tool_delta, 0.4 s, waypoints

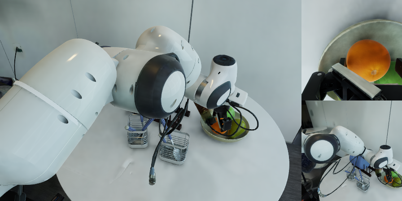R 291 655 713, 16 97 19, -24 -15 96, 83. Camera 710, 0 60 80, 100 0 0

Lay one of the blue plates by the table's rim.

R544570345525472471447
